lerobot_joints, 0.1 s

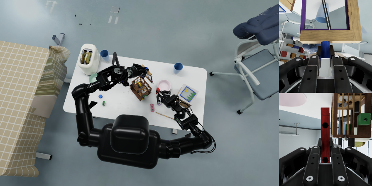R joints 27 -45 30 93 -124 -3 7, 414 -150 151, 65 64 -40, -71 71 -1, 17. L joints -87 21 -15 -74 -111 34 -11, 507 -40 336, 51 -65 -56, 69 70 -18, 17. Camera 10 -71 1444, 28 5 -96, 14 -99 -1
{"right_j1.pos": 27.1, "right_j2.pos": -45.4, "right_j3.pos": 30.0, "right_j4.pos": 93.2, "right_j5.pos": -123.7, "right_j6.pos": -3.2, "right_j7.pos": 6.7, "right_grip.pos": 19, "left_j1.pos": -87.1, "left_j2.pos": 21.4, "left_j3.pos": -15.0, "left_j4.pos": -74.2, "left_j5.pos": -110.8, "left_j6.pos": 34.0, "left_j7.pos": -11.2, "left_grip.pos": 19}

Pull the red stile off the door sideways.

{"right_j1.pos": 22.7, "right_j2.pos": -40.1, "right_j3.pos": 27.9, "right_j4.pos": 82.4, "right_j5.pos": -127.3, "right_j6.pos": -13.3, "right_j7.pos": 9.5, "right_grip.pos": 1, "left_j1.pos": -87.1, "left_j2.pos": 21.4, "left_j3.pos": -15.0, "left_j4.pos": -74.3, "left_j5.pos": -110.8, "left_j6.pos": 34.0, "left_j7.pos": -11.2, "left_grip.pos": 3}
